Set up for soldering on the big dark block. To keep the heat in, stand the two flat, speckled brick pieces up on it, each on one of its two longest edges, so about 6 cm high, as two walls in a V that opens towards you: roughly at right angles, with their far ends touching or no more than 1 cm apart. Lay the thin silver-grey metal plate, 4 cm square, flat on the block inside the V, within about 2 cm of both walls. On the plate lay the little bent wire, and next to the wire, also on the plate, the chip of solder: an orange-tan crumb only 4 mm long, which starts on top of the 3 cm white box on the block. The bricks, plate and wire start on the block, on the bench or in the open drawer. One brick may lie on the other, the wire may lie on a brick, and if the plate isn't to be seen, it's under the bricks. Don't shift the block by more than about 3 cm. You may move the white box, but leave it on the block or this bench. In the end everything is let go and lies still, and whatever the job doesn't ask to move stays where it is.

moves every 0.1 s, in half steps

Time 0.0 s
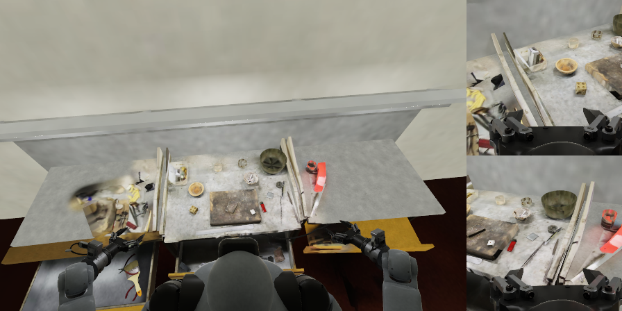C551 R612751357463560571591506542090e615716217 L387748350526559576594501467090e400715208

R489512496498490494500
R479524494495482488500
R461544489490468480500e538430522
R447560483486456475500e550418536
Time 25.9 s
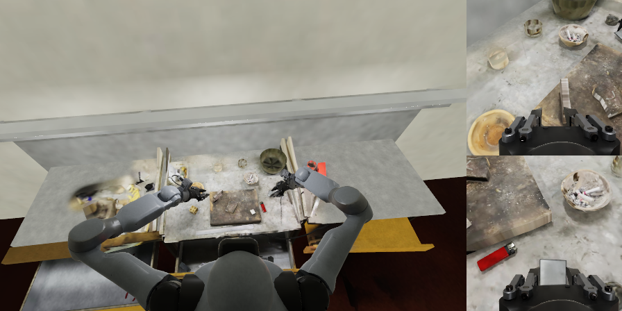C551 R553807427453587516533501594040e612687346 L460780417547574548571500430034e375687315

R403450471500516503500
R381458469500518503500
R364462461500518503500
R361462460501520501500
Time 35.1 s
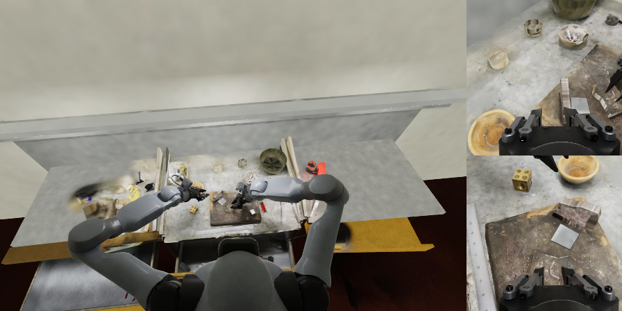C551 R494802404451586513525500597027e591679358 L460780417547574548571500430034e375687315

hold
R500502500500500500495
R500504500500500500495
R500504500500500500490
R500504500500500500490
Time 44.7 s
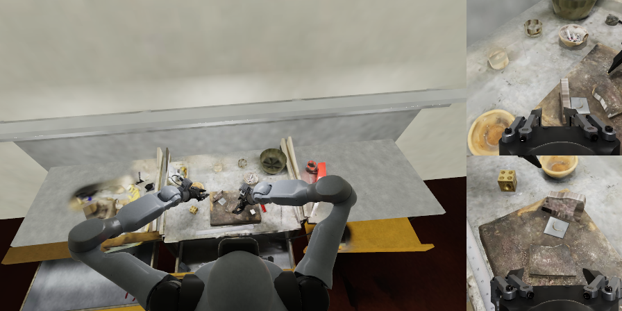C551 R499800403454586520541501591089e595676355 L460780417547574548571500430034e375687315

R488528505
R488526505
R490520504
R490516504
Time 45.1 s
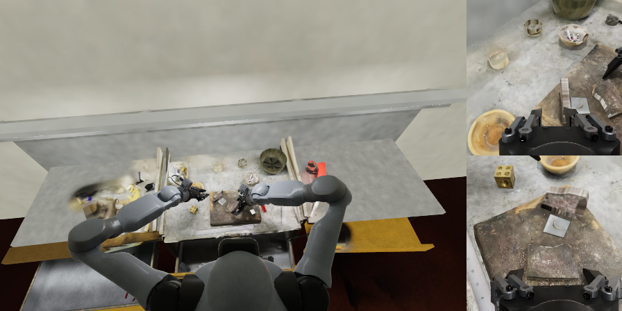C551 R497804404454587520541501591089e593679357 L460780417547574548571500430034e375687315

R491508502
R496504501
hold
hold
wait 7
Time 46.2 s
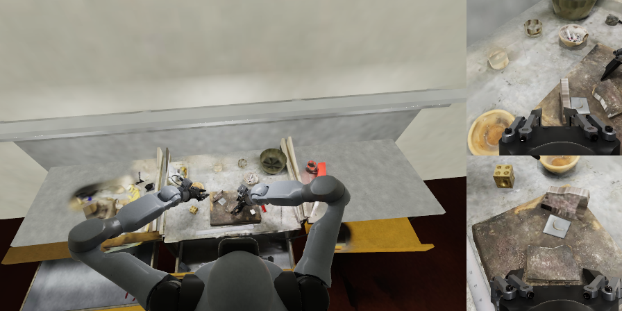C551 R497805404454587520541501591089e592680357 L460780417547574548571500430034e375687315

R499500499500500500472
R499500499500500500472
R500500500500500500479
R500500500500500500487
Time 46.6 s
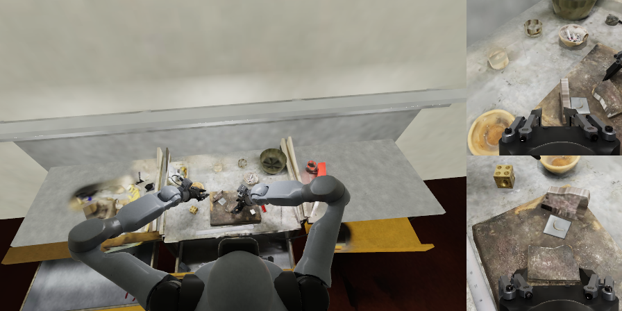C551 R497805404454587520541501591075e592679357 L460780417547574548571500430034e375687315

R500500500500500500487
R500500500500500500487
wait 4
R500478500 L506496492492500491500
R499458499 L514492482484500482500
R491428490514494509490 L519482473472498469500
R486414478527486519490 L526476461463500458500
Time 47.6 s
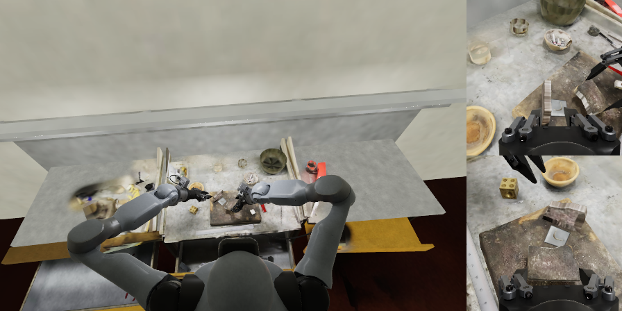C551 R495795404450583524538496593075e596676354 L465778410561571536568476431034e374688315

R480414456537480526490 L528472456459498451500
R478418448542476529490 L528472454458498449500
R481434445535478525490 L529476451456498451500e506508513
R484446455529482520490 L527478455456498451500e510508520
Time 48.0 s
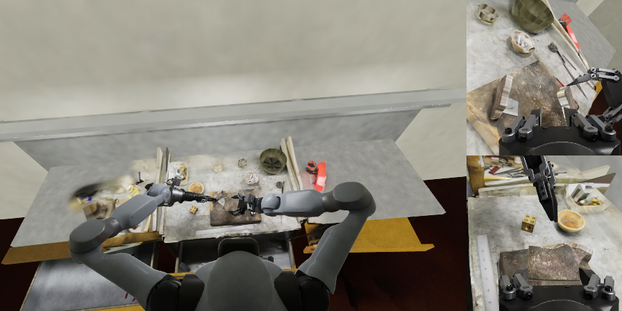C551 R490779396431563535525475594075e609674346 L473771400584551517551434445034e374690315

R489462470520488514490e537516475 L524486460463500461500
R496476480514494509490e528516480 L519492467469500468500
R496488490507498507490 L517494477479500476500
R499494496 L510500484485500484500
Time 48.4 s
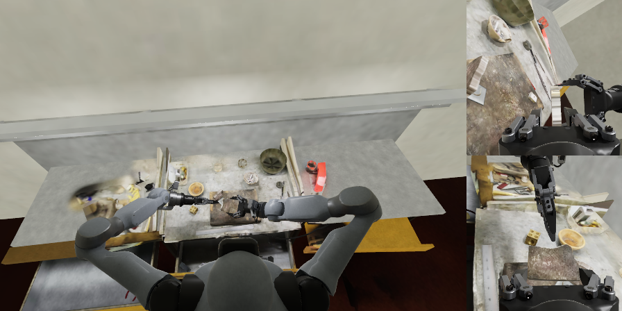C551 R489775392426556537523469592075e613676343 L477768394594534509534415460034e376692318

L503500492493500493500e508494512
Le506488510
hold
hold
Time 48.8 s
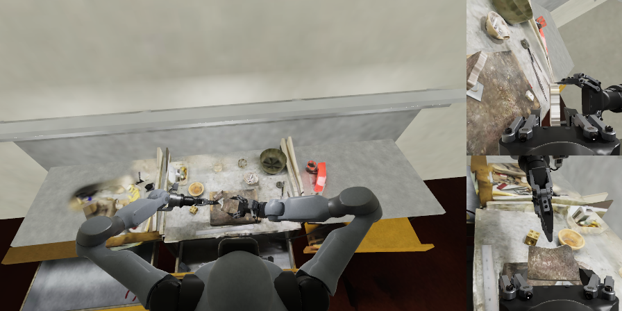C551 R489775393426555537523469592075e613677342 L477769393594532508533414462034e377692319

hold
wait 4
L515504502
L531508502
L546514497
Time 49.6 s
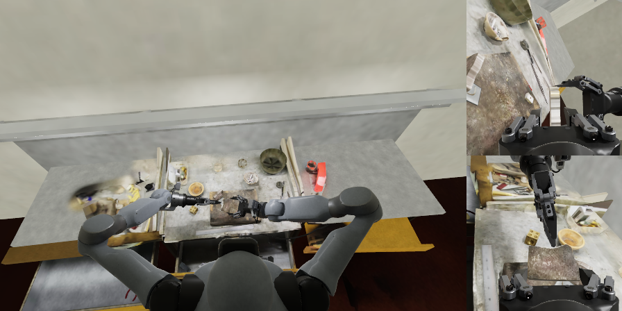C551 R489775393426555537523469592075e614677342 L481769394594532508533414461034e378691322

L551514495499500501500
L543512497e518492527
L531508496e517488525
L513506497
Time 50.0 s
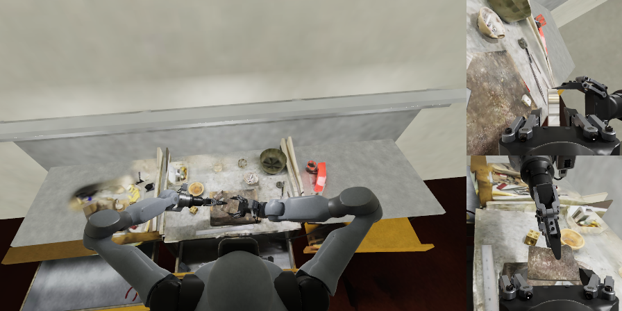C551 R489775393426555537523469592075e614677342 L488771394594532508533414462034e381691326

L504504496
hold
hold
L500500500499500501466
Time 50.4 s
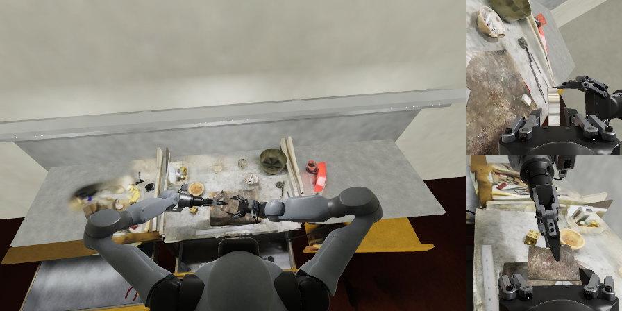C551 R489775393426555537523469592075e614677342 L489772393594533508533414462029e381691326

L500500500499500501466
L501500499500500500477
L501500499500502500487
L500500497500502500487
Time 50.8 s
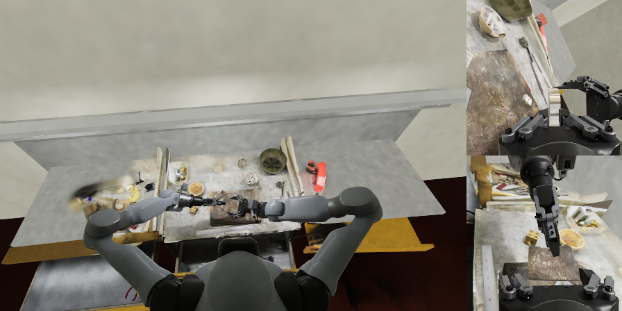C551 R489775393426555537523469592075e614677342 L489772394594533508534414462015e381690326

L500500497500500500487
hold
hold
hold
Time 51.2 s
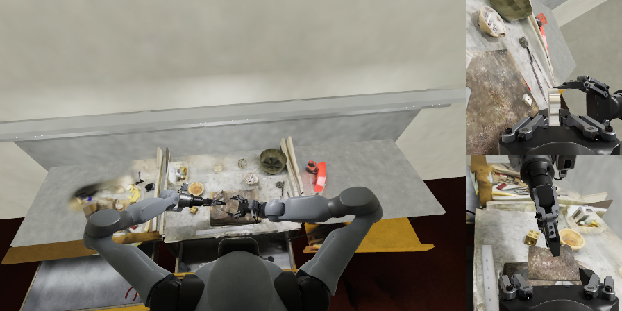C551 R489775392426555537523469592075e614677342 L489772393594533508534414462015e381690326

hold
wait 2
R500500500501500499515
R501500501501500499515
R499500501500500500513
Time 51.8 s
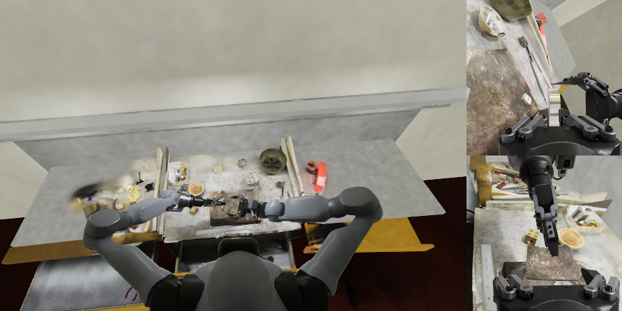C551 R489775393426556538523468592086e614677342 L489772393594533508534414462015e381690326

hold
hold
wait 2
R513490491
R528480483
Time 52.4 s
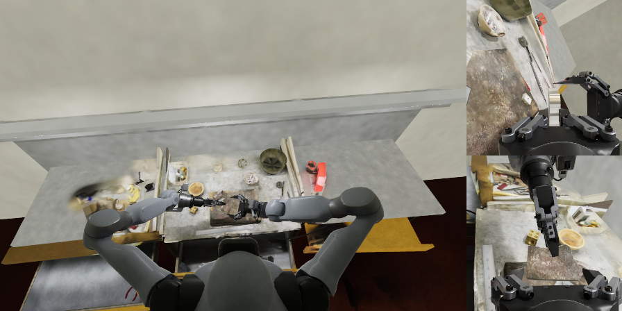C551 R490774392426555537523469592088e615676340 L489772393594533508534414462015e381690327

R551476482496500496500 L501502504507510505490
R565480480494500490500 L502504509514518507490
R577508499484498476500 L507506520525534513490
R582536511475496466500 L505510527532544518490e565476571
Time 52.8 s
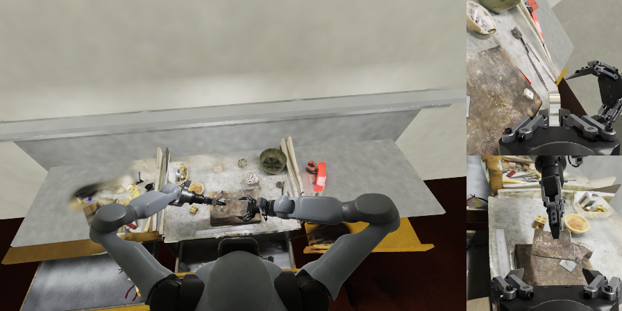C551 R503774388432567530517476595088e620670333 L489773394592539495530421446015e387689333

R596552533470496457500e472464514 L506508537538550519490e579472577
R606558535466494453500e454466533 L502514536541552522490
R595554538469496456500 L503514537542554524490
R587552538474496459500 L506512537541554522490
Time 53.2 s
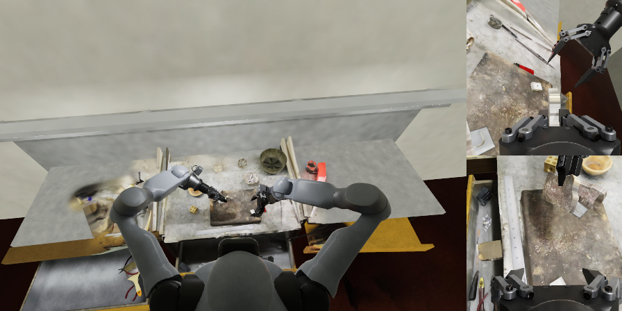C551 R522786392456590508508495600088e611664339 L491775400579556474513445418015e403684347

R552556526483498472500 L506510537541554522490
R524562518491500484500 L504512534541554522490
R505554503495500494500 L506510534541554522490
R499538501 L506512534541554522490
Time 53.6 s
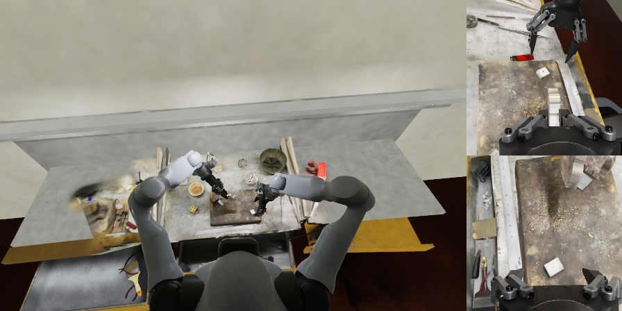C551 R527796395465594501507501600088e603666347 L492777406556576467484471406015e419679355

R499518501 L507512532541556522490
R500506500 L504512529541556522490
L505512527540554521490
L504514520538554522490e540470502
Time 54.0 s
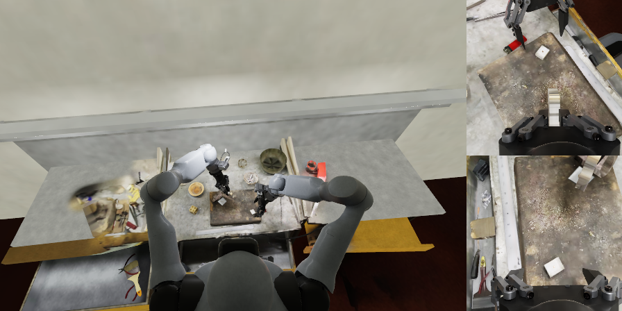C551 R526798395465594501507501600088e602667347 L492780412530592475450493414015e431672357

L505516512533548519490e527476500
L514512507528544513490
L508522512516528510490
L505534514508514506490
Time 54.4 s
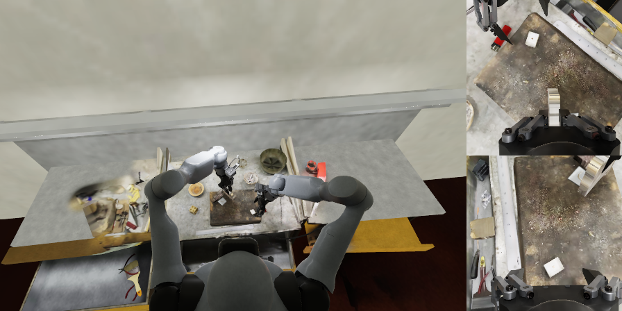C551 R526798395465594502507501600088e602667347 L494783415517597485431501428015e436670358

L495552518503504503490e499550514
L493560514e492560515
L498552507
L498540507
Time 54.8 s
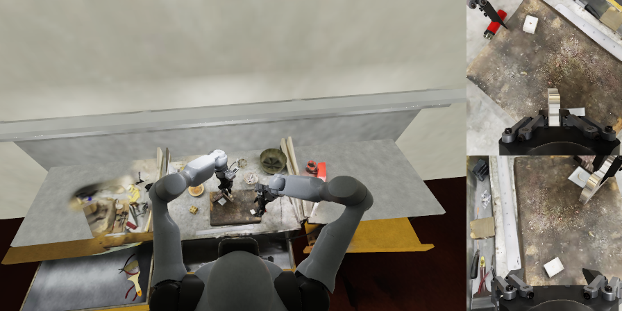C551 R526798395465594502507501600088e602667347 L492793417516598485430500429015e436678360

L500520506
L501510501e496512501
Le494508500
L503502497
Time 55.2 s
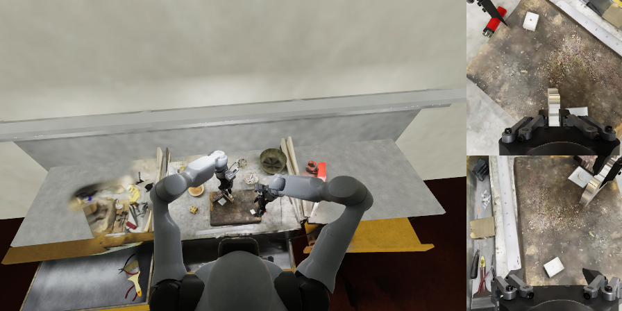C551 R526798395465594502507501600088e602667347 L492795418516598485430501429015e436681360

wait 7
L499504501
L497506500
L497508500
L496506501
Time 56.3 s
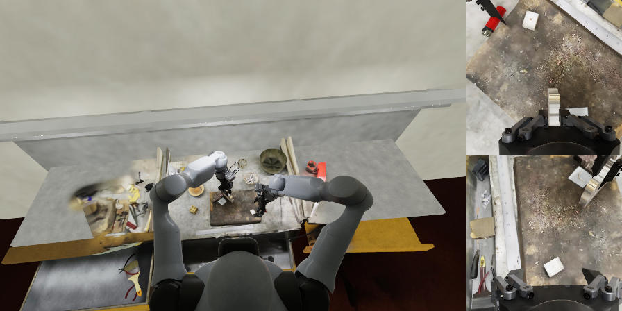C551 R527798395465594502507501600088e602667347 L492796418516598485430501429015e435682360

L497508500e487518501
L497508503e484522500
L503506500
L501506501
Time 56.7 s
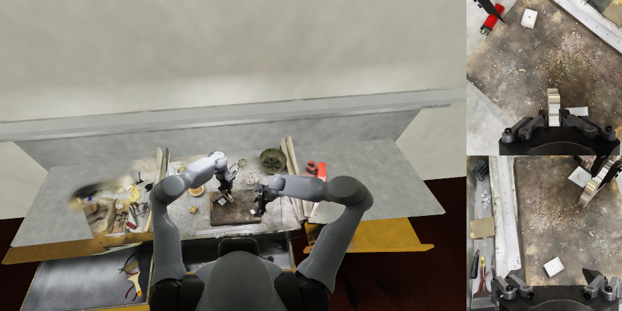C551 R527798395465594502507501600088e602667347 L492797418516598485430501429015e434684360

L500508500
L500500500
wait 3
R500500500500498500460 L500500500500500500521
R499500501500494500460 L500500500500500500521
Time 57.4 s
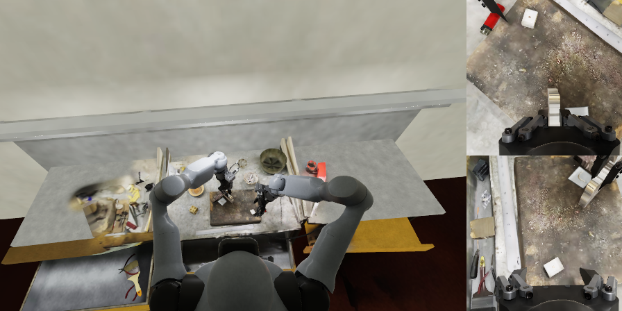C551 R526798395465594501506501600071e602667348 L492797418516598485430501429023e433684360

R500500503500492500460 L497482503500500500518
R500502503500490500460 L494464505500500500505
R500502500499490499467 L480438510e472478490
R500502500499492499478 L465424512e464472486
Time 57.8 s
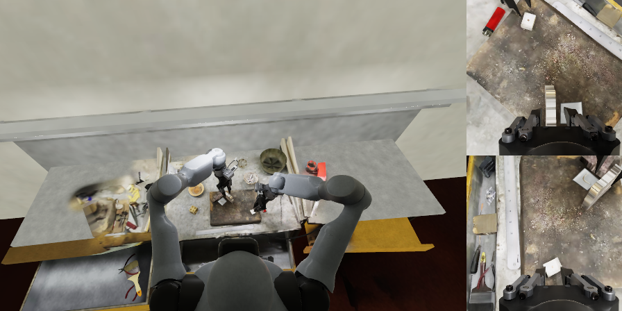C551 R526797396465594499500501600020e601666348 L489789418515598485430500429034e430681359

R499502501500494500492 L431434510
L408448504
L382472500
L375484501
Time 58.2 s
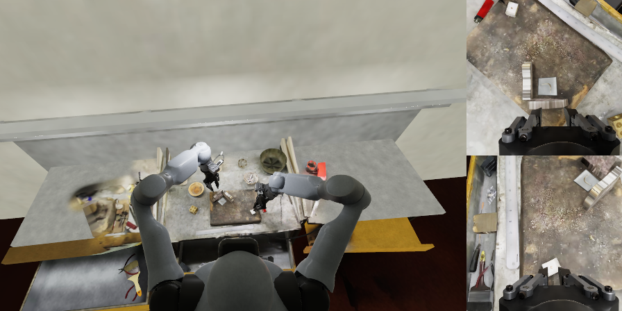C551 R526797396465594499498500600016e600666348 L470781420516598485430501429034e418677354

L378504498
L385518500
L406526500
L422528500
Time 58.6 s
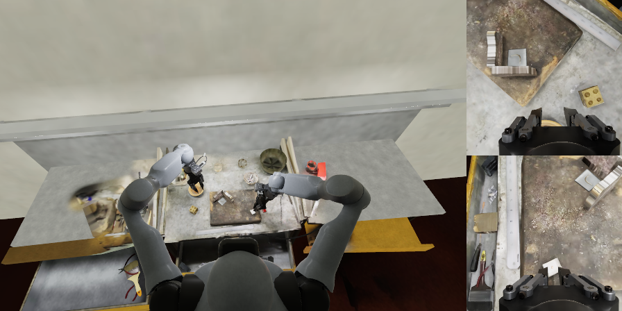C551 R526798396465594499498501600016e600667349 L449784419516598485429501429034e409678350

L449522500e489504494
L463516501e495500497
L480506502
L491500502
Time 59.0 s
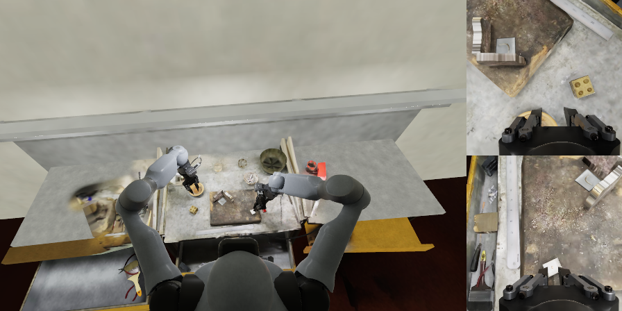C551 R526798396465594499498501600016e600667349 L443786419516598485430501429034e407679349

L496500501
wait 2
R500504500500498500500
R500508500
R499510499
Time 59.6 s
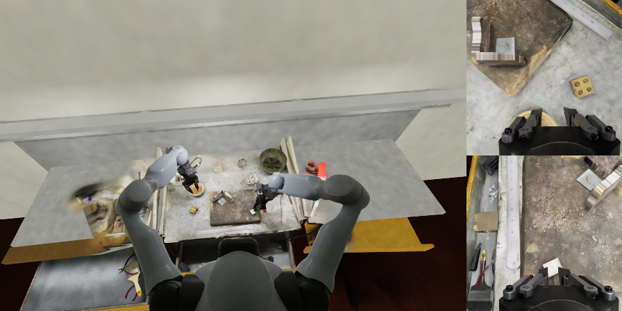C551 R526799395465594498497501600016e600667349 L443786419516598485430501429034e407679349

R497508500500498500500
R497506503
R500506503
R499508501500498500500
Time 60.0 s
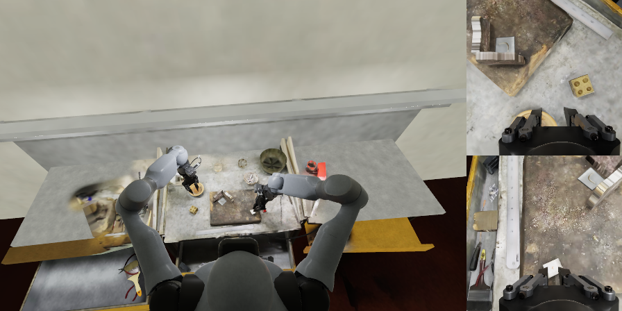C551 R526800396465594498495501600016e599668350 L443786420516598485430501429034e407679349

R499508501
R497506500
R499506501500498500500
R499508501
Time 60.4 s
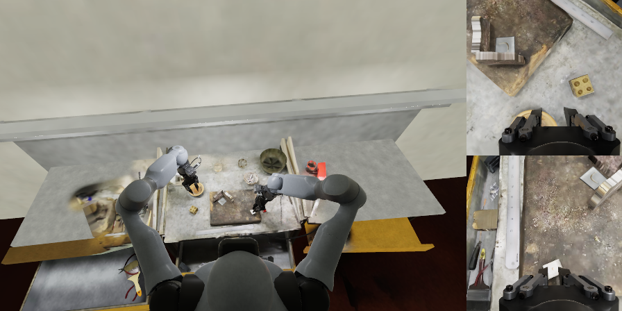C551 R525802396465594497494501600016e598669351 L443786420516598485430501429034e407679349

R500508500
R500506500
R499504501
R500504503
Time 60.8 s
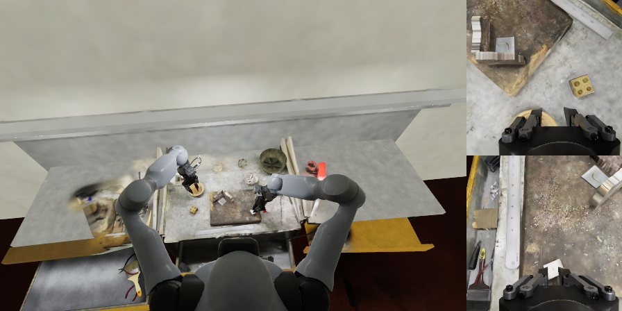C551 R525803395465594497494501600016e598670351 L443786420516598485430501429034e407679349

R500504503
R500504503
R500504503
R500504503
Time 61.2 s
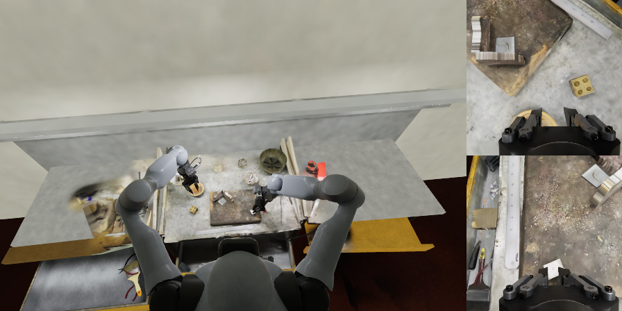C551 R525803395465594497494501600016e598670351 L443786420516598485430501429034e407679349

R500504503
R500504503
R500506503
R500500500
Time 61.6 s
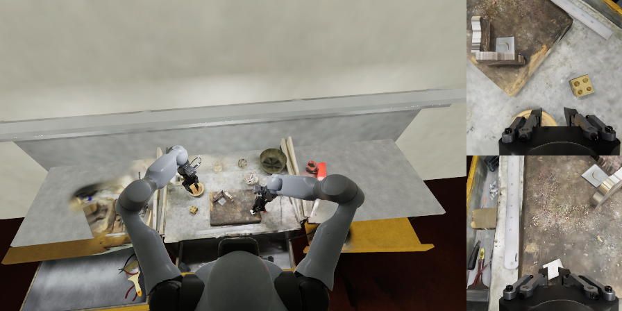C551 R525804395465594497494501600016e598670352 L443786420516598485430501429034e407679349

hold
R500498500
hold
hold
R500502500
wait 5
R500504500500500500490
R500506500500500500490
R500506500500500500493
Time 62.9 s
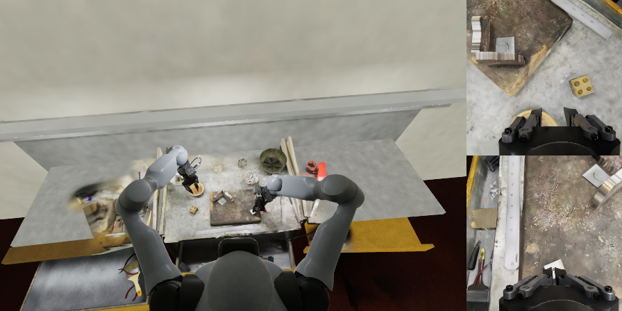C551 R525804395465594497494501600004e598670352 L443786420516598485430501429034e407679349

R501504501
R503504503
R503502503
R503502503
R503502503
R503502503
R503502503
R503502503
R503502503
R505484503
R505464503
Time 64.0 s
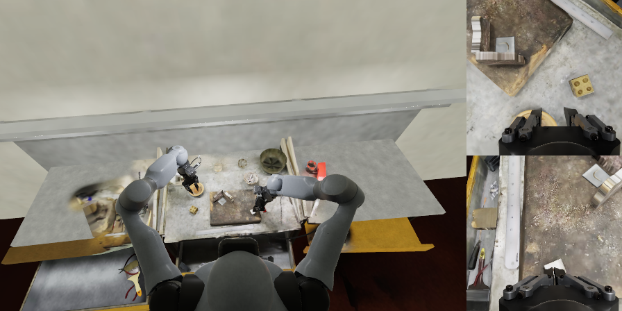C551 R525803395465594497494501600003e599670351 L443786420516598485430501429034e407679349

R494452505504510507500
R480454507508520515500
R468468507510530520500
R460478506514534525500
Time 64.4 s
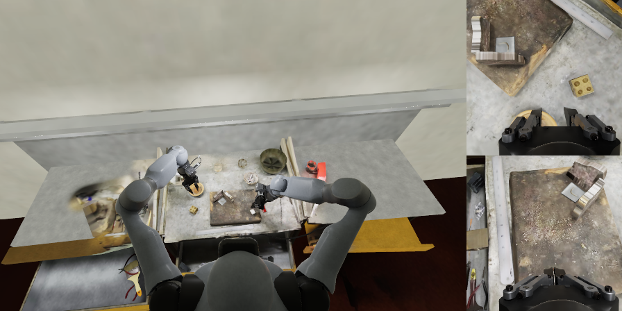C551 R521795398456589510511494599003e606669345 L443786420516598485430501429034e407679349

R452486503515542529500
R442488498516548534500
R434488497510552529500e539566487
R429488496501556523500e512566508
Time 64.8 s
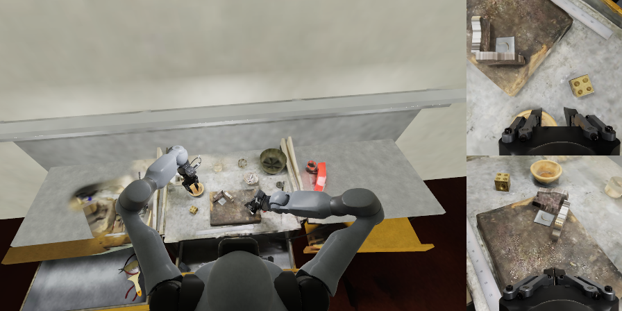C551 R511793402449578537549490587003e614679342 L443786420516598485430501429034e407679349

R425484503495558518500
R422484500489558515500
R420482504484556506500
R420484504479554500500
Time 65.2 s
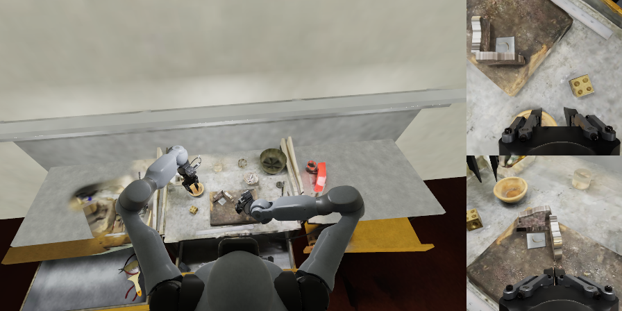C551 R499791402465579549582501558003e604688351 L443786420516598485430501429034e407679349

R424480514474546491500
R430482517468540485500
R443486526471536485500
R453492528474532488500
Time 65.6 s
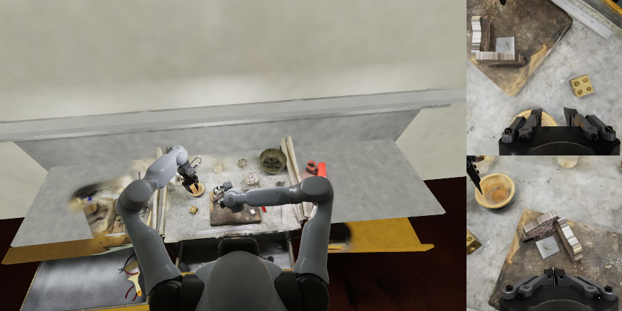C551 R487790403486592536595501533003e582689362 L443786420516598485430501429034e407679349

R467514532485522492500e439548519
R468532533495510497500e461568513
R479554521496504501500
R487554525
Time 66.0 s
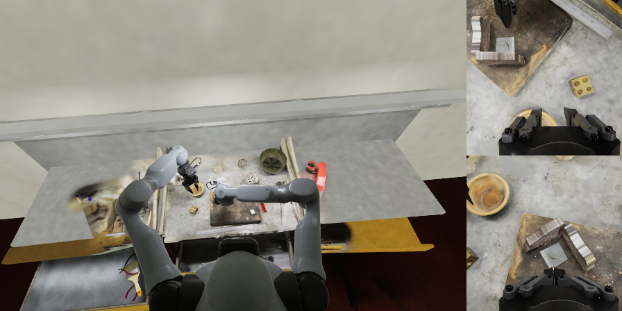C551 R482797408491594533597501526003e573698365 L443786420516598485430501429034e407679349

R496546520
R498536513
R498516507e497520500
R498504504e501514499
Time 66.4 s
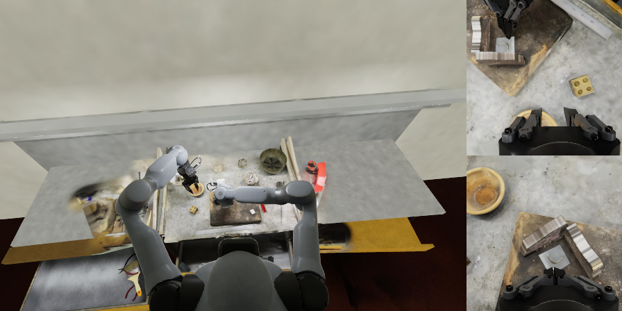C551 R481804410491594533597500526003e572702365 L443786420516598485430501429034e407679349

hold
R502496506
R503498503
R501498504
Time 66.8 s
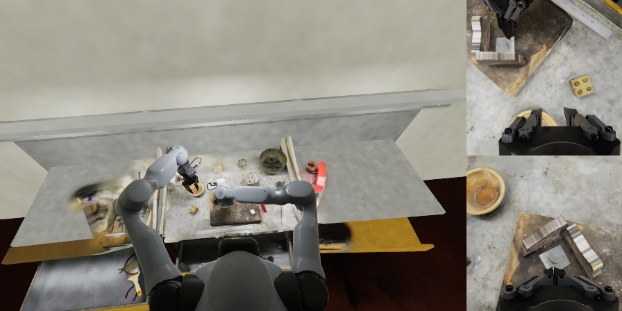C551 R481803410491594533597501526003e572703365 L443786420516598485430501429034e407679349

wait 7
R500502500
R500506500
R499508499
R499508499
R499508499
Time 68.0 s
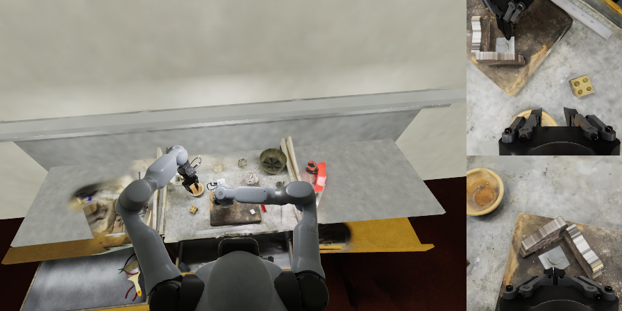C551 R481804410491594533597501526003e572704365 L443786420516598485430501429034e407679349

R499508499
R497506497
R497506497
R499506499
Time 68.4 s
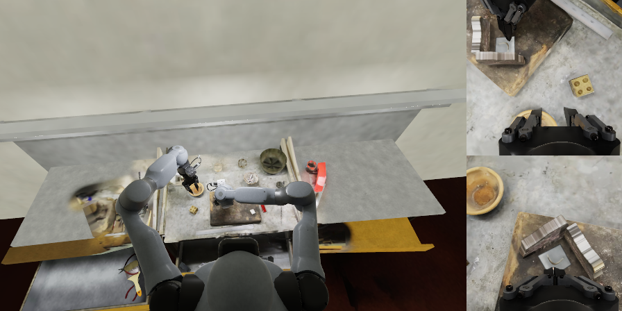C551 R481805410491594533597501526003e572704365 L443786420516598485430501429034e407679349

R499508499
R499508499
R499508499
R499508499
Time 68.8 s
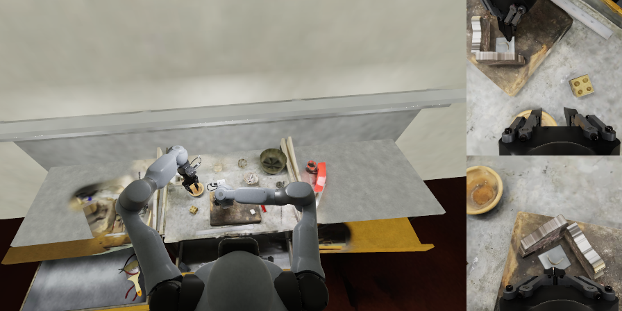C551 R481806411491594533597501526003e572704365 L443786420516598485430501429034e407679349

R500508497
R500500500
hold
R500498500
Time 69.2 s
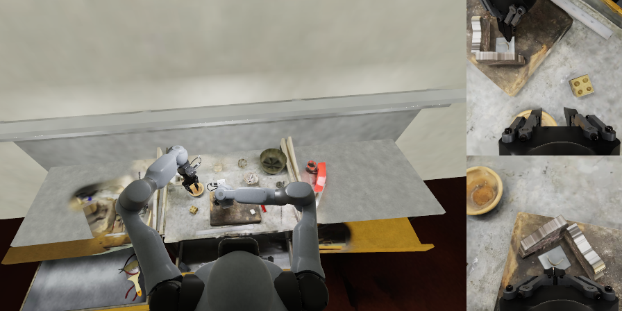C551 R481806411490594533597501526003e571704365 L443786420516598485430501429034e407679349

hold
hold
R499498499500500500508
R499496499500500500508
R502476493500500500506
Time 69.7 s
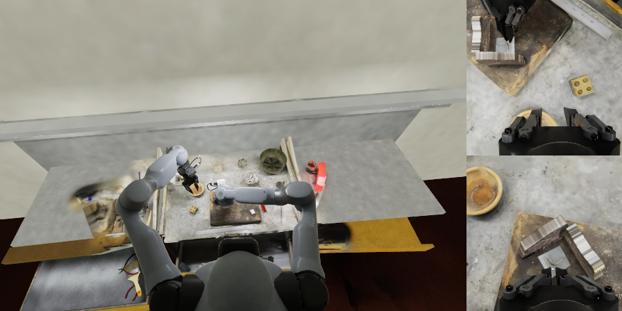C551 R481805410491594532597501526008e572703365 L443786420516598485430501429034e407679349

R502456485
R504422475
R506402465
R501400465
